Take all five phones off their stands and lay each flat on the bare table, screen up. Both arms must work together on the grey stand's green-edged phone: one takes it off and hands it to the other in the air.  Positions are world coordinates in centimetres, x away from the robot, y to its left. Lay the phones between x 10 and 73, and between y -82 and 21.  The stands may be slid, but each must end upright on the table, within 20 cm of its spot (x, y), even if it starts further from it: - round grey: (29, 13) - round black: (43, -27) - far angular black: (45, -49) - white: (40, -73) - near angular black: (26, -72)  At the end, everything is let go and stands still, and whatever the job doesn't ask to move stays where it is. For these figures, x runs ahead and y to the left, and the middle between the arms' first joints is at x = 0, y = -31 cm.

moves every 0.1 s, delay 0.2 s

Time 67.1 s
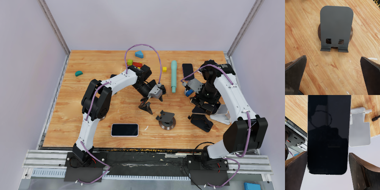C560 R578699345503600499558499581070 L517718357568551448439501421091

L511488494497502494500
L510490494496502495500
L510490493497502495500
L508491494497502495500
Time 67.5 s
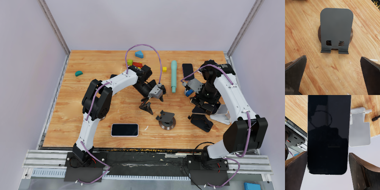C560 R578699345503600499558499581070 L518718356569550447438501421091

L505494494497501497500
L502496497
L500498500
hold
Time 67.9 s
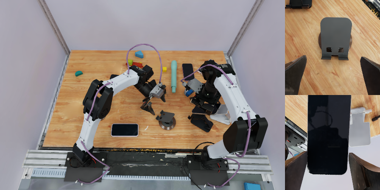C560 R578699345503600499558499581070 L520715355570545445437502422091

hold
hold
L499501501
hold
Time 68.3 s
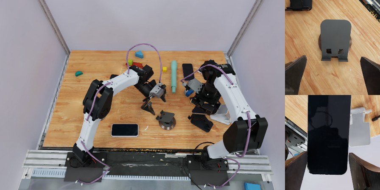C560 R578699345503600499558499581070 L521715354570544444437502422091

L499502501
L499501501
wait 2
L506506495
L513510489
L520516482
L525519476500501501500
L525516480
L524512487503499499500
L518511493503498499500
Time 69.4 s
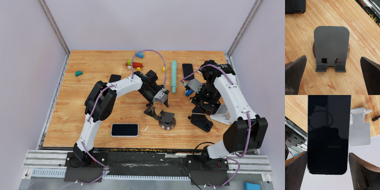C560 R578699345503600499558499581070 L525720348568544442435499424091

L514511496503497499500
L509506499503497500500
L505504501503498500500
L503501502503498500494
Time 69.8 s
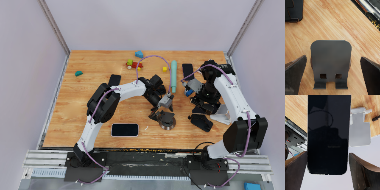C560 R578699345503600499558499581070 L531724344568543441435499424091

L501501502503498501494
L500501502503498501490
L499501501503499501494
L499500500503499501491
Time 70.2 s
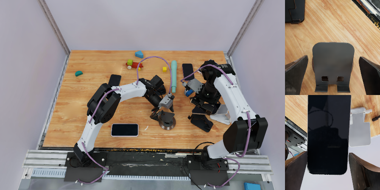C560 R578699345503600499558499581070 L532724344569543442436500423085

L500498500502499500494
L501496500502500500472
L501493501502500499475
L501493501501500499483
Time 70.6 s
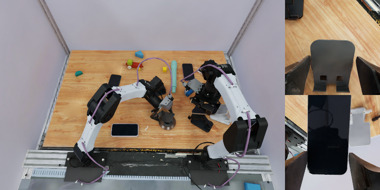C560 R578699345503600499558499581070 L531726344569545443437500423072

L501493501501500499485
L501494501500500499485
L501494500500500498485
L499492501
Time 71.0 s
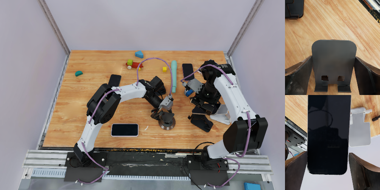C560 R578699345503600499558499581070 L531726344569546444437500422067

L497490503499498498490
L491492508499494499490
L485495512499491499490
L478499519499486499490
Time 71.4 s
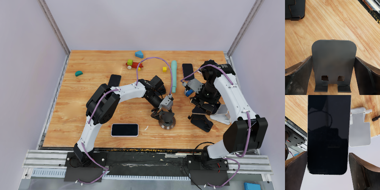C560 R578699345503600499558499581070 L531724344569546445437501422067

L474500528500482498490
L470501534501478498490
L470499537502476498490
L472498537502477497490
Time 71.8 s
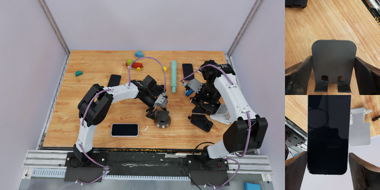C560 R578699345503600499558499581070 L523724347575546453447498415067

L475498537503477497490
R491498501503503502490 L479499534503480497490
R483495502506506503490 L482500530503482497490
R473496503511512505490 L488502524503486497490
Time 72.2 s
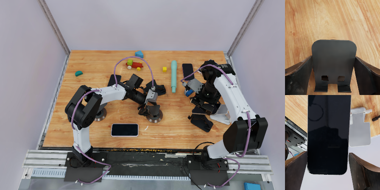C560 R578699345503600499558499581070 L513723355584547471468498405067

R464496504514515507490 L492504520503490498490
R461499505517519509490 L497503516503494498490
R460503506518522511490 L500502513503496498490
R462508508518523511490 L500502511503497498490
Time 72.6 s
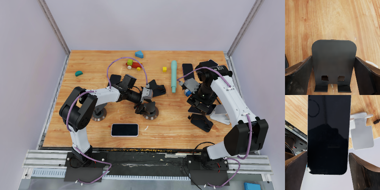C560 R572699345501600505564495577070 L509724360587546482480499402067

R464509510518522511490 L500503509502498498490
R470506512516519509490 L499503508502498498490
R475504514515517508490 L499503508502498499490
R480503515514515507490 L499503507
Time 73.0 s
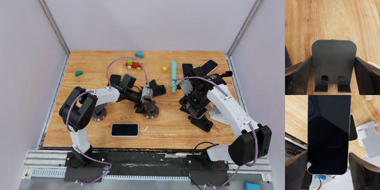C560 R561703344496598517576492565070 L509723361587546484482499402067

R484502514513513506490 L500502505
R486500513513511505490 L500503503
R488497513512509505490 L500504501
R489497513511508504490 L500504500
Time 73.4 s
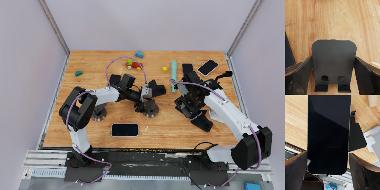C560 R556706345494597524583491555070 L509723363588545486483502401067

R489498513511508504490 L500505499
R489499513510508504490 L499505499
R490498512510507504490 L499504499
R492495512509506504490 L500504499499500500526
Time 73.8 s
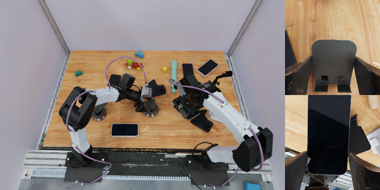C560 R554707345494595529586490550070 L509723363588545486484502401067

R494493512509505503490 L500503499499500500526
R495493512508504503490 L500502499499500500522
R496493511508503502490 L499503497
R497493510507502502490 L498504497
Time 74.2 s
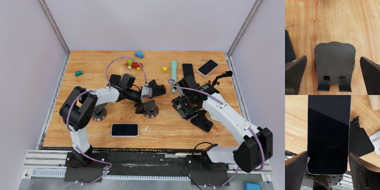C560 R552708346494595532588490547070 L510723364589544487484503401090

R497493510507502502490 L498504497
R497494509506501502490 L498503497
R498496507504501501490 L498503497
R498498504 L498502497
